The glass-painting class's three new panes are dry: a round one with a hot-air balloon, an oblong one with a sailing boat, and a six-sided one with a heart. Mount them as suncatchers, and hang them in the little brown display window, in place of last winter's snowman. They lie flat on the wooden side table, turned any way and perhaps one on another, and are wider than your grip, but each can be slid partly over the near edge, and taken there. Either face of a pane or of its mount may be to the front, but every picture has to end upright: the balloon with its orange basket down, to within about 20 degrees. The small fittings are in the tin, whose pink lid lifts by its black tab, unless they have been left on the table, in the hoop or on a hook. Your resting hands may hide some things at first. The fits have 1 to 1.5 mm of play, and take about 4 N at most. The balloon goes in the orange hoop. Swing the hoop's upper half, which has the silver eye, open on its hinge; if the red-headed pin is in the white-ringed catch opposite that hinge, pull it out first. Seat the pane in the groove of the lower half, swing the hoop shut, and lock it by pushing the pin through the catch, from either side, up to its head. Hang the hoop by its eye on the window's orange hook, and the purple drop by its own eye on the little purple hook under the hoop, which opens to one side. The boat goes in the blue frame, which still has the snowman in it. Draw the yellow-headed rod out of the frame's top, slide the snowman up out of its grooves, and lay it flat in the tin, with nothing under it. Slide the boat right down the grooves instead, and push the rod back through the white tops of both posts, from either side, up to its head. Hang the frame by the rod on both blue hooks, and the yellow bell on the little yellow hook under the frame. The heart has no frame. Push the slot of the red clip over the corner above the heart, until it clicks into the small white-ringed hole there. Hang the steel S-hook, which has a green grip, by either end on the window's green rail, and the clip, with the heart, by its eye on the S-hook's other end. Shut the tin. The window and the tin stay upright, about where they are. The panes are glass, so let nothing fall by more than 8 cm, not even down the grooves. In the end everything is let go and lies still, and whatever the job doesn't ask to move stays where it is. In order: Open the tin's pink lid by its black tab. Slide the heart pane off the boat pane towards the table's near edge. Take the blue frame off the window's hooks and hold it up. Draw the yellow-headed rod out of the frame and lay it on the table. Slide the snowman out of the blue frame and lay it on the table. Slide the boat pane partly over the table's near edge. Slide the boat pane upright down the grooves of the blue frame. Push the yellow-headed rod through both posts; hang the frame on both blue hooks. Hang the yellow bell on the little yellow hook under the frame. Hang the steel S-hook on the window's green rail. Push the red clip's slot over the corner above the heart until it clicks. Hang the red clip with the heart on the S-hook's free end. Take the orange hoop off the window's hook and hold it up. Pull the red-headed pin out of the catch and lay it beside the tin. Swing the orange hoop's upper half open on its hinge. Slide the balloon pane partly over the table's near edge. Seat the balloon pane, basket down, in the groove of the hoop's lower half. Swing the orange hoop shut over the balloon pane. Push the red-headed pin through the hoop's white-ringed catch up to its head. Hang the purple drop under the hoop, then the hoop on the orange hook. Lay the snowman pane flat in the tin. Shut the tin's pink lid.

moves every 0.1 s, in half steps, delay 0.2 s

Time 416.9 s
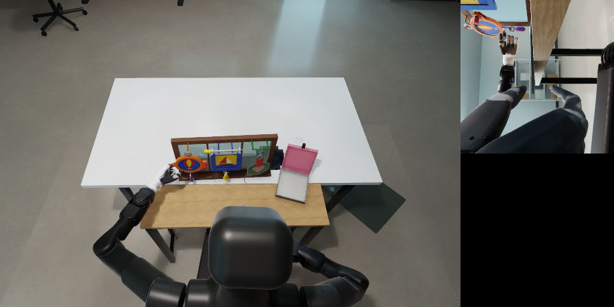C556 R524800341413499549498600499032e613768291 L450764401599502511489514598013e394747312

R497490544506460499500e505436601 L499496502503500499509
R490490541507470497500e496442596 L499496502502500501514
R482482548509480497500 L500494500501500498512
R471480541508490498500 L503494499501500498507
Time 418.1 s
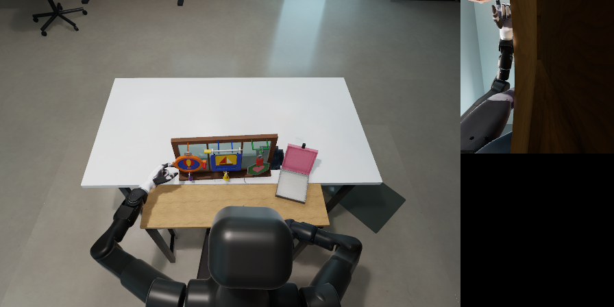C556 R516799348402498520498600499032e610755316 L439763398599502511489513598025e391746308

R501488513 L475500450
R500488514 L483496446
R501508491 L485498442
R502510489e498476521 L485502464e488504461
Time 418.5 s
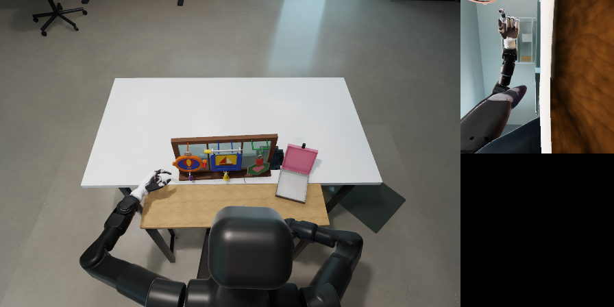C556 R516798349402497520498600501032e610751318 L436762388600501510490513599025e386744299

R499504497e499472523 L488500471e492508466
R499490509 L493500471
R499492509 L497504469
R502506494 L492502476
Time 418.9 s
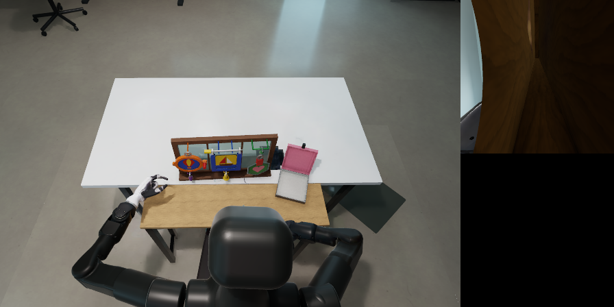C556 R516799349402498520498600501032e610749320 L434761382599501511489513599025e383743292

R503508492 L491498482
Re496480517 L492498483e498508477
Re497478519 L494498484e498510477
R498492506 L495500482
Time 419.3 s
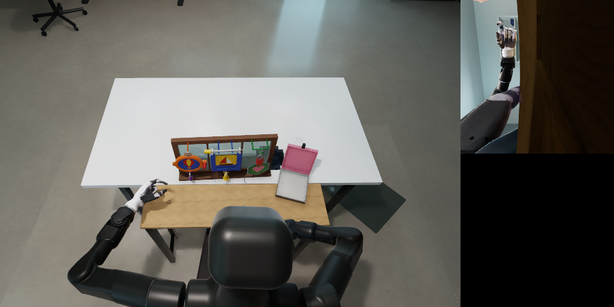C556 R516800347402499520498600499032e610748321 L432761378599502511489513598025e382742289

R497494508 L499506483
R502506494 L498504489
R503508492 L498500496
hold
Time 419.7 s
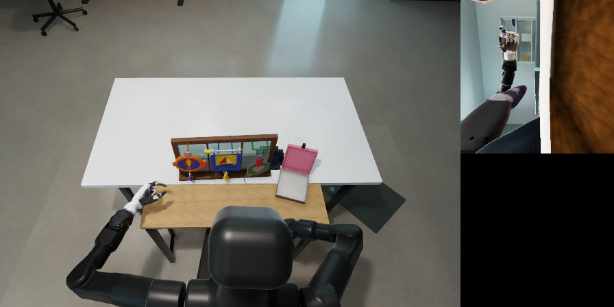C556 R516799348402499519499600500032e609746323 L432762375599501511489514598025e382743286

hold
hold
hold
hold
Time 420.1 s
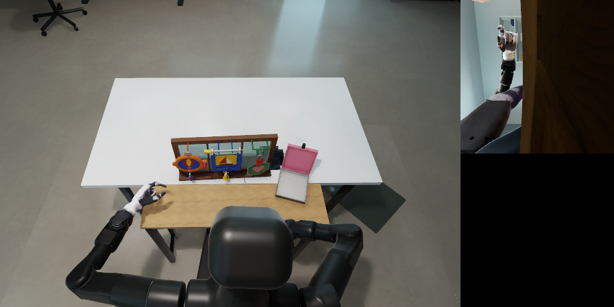C556 R516799348402498520498600500032e609746323 L432762375599501511489514598025e382743286

hold
hold
R500500500500500500468
R500500500500500500468
R500500500500500500493
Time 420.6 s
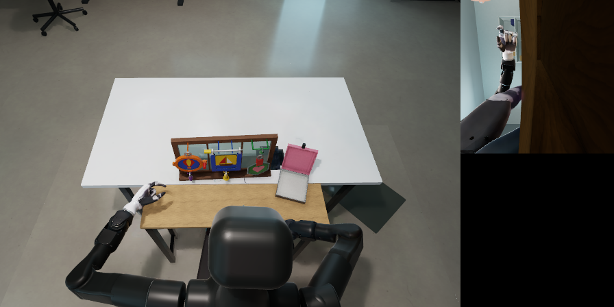C556 R516799348402498520498600500010e609746323 L432762375599502511489514598025e382743286

hold
hold
hold
hold
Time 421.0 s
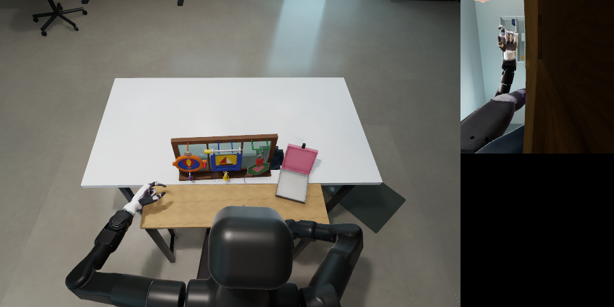C556 R516799348402498519498600500002e610745323 L432762375599501511489514598025e382743286

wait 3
R502486497
R503470492
R514446490513494492500
R522426493527488484500
R531422501534486482500
R536428507535486480500
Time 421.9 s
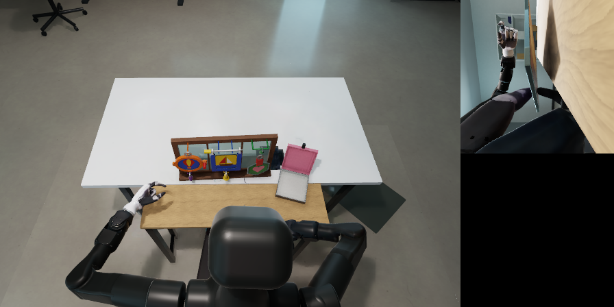C556 R518792345401503516504600506002e613740323 L432762375599501511489514598025e382743286

R540442512535486480500
R543452514535486480500
R547466519533486479500
R547474519533486479500
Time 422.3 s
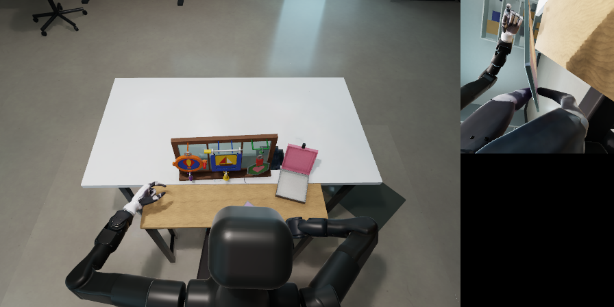C556 R525782346401514509516594529002e618729324 L432762375599501511489514598025e382743286

R548480525533486479500
R548482525530486479500
R551482529532486478500
R551482529533486479500
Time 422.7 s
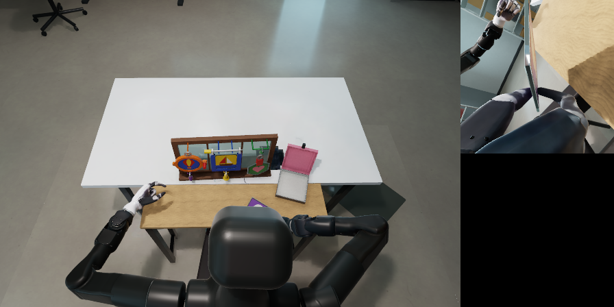C556 R534780349404528503526582551002e621721322 L432762375599501511489514598025e382743286

R549480530533488479500e514446490
R551480529530488479500e511444491
R544466539534486482500
R542462545537484481500
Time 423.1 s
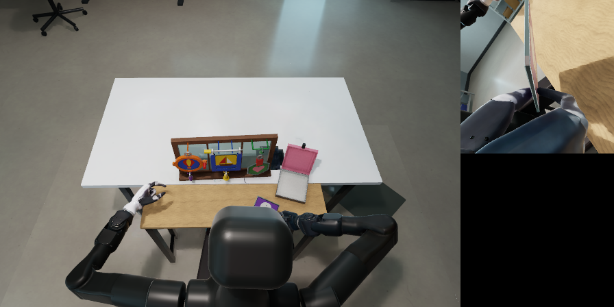C556 R545780353410543501532566568002e624714319 L432762375599501511489514598025e382743286

R549476538530486479500
R549478538530488479500
R547478541532488478500e503458492
R546480540530488479500e499458497
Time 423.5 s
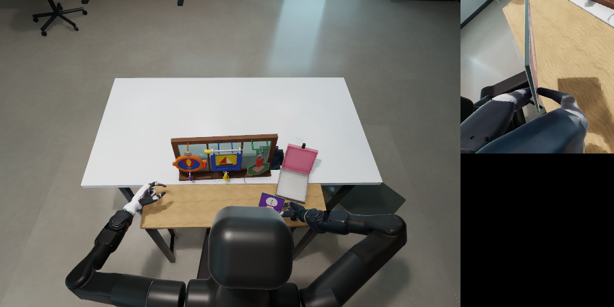C556 R552774361416554503531543585002e626707317 L432762375599501511489514598025e382743286

R536470550534486482500
R532464557538484482500
R537480546532486481500
R538488544530488479500
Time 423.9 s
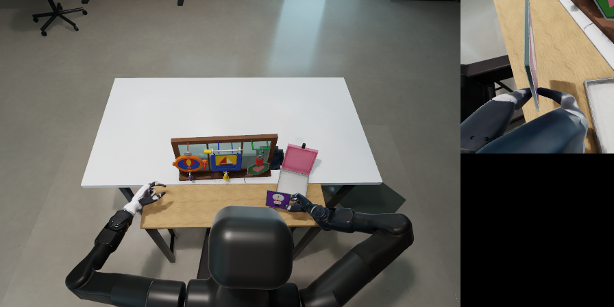C556 R561772368425565509527518595002e627702316 L432762375599501511489514598025e382743286

R535490545530488479500e495486504
R532490545530488479500e493488507
R526484551530486479500
R521482552532484481500
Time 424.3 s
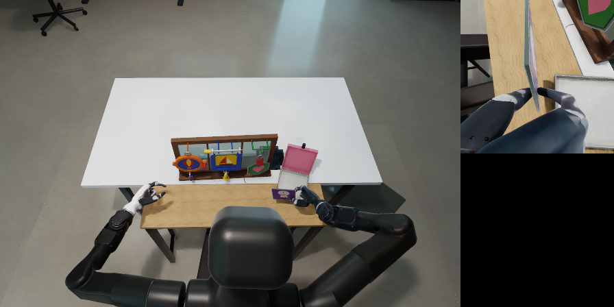C556 R570772375435574516520496598002e627701315 L432762375599501511489514598025e382743286

R522494546530486479500
R522500543530486479500
R518502541530486479500
R519508537528486480500
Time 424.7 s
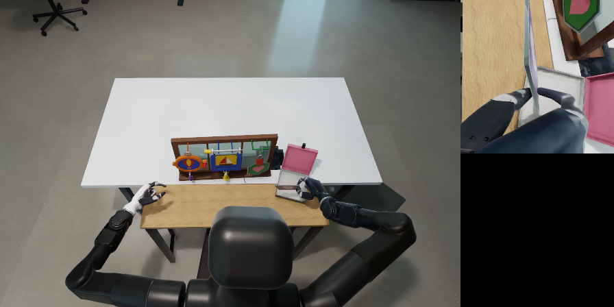C556 R575768386443577529507470595002e626701317 L432762375599501511489514598025e382743286

R518510534528486480500
R518510534528486480500
R515514532528486480500
R512516529528488480500
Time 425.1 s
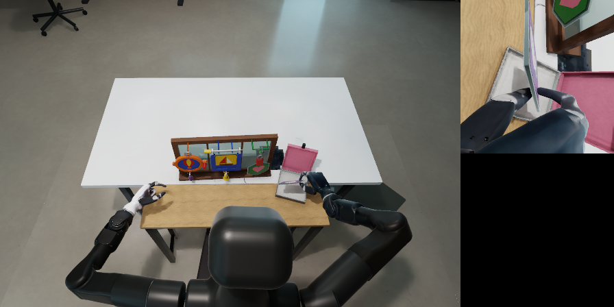C556 R579768394452578540492450586002e625704319 L432762375599501511489514598025e382743286

R509520525526488479500
R506522523527486477500
R504524519529484478500
R501526517528484480500e492554504
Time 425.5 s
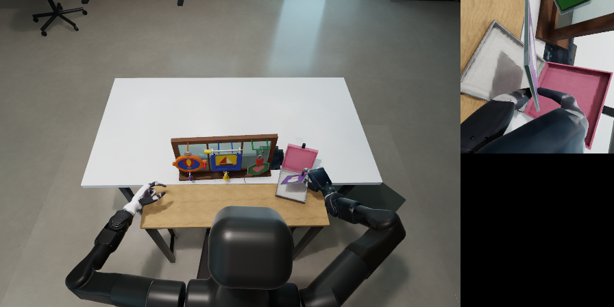C556 R583769399460575553476435572002e623710321 L432762375599501511489514598025e382743286

R498532513526486479500e494560501
R506544506524490478500
R504552501520490480500
R495538504520490484500
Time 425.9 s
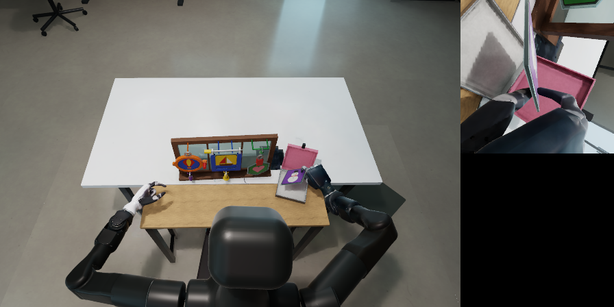C556 R584771403464567565458426553002e621717322 L432762375599501511489514598025e382743286

R491530503516492487500e493554493
R490528501515492488500e496554488
R502544494512494486500
R503548492513494484500
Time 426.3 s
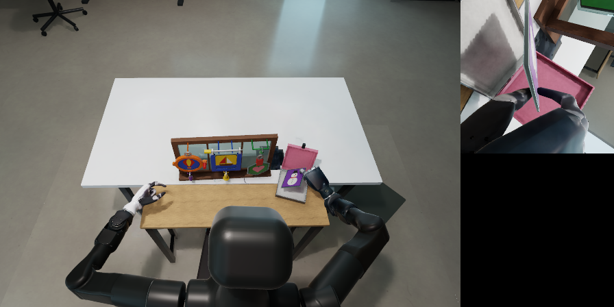C556 R582772406465560572448423538002e620725323 L432762375599501511489514598025e382743286

R494528498511494491500
R491516499e497528491
R493510500e502520489
R502520494
